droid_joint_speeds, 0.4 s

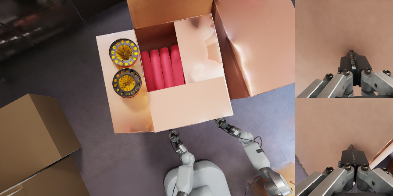R joints -43 65 0 29 6 37 -26, 553 -243 414, 73 52 -45, 67 -68 30, 0. L joints 49 -88 16 -43 -56 -41 -26, 566 129 430, 90 22 -37, 37 -83 41, 0. Camera 723 268 1794, 8 -2 -100, -24 -97 0

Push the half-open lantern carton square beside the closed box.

[-0.02, 0.01, -0.01, -0.03, -0.01, 0.05, 0.03, 1.00, 0.03, -0.01, 0.00, 0.05, -0.01, -0.04, 0.04, 1.00]
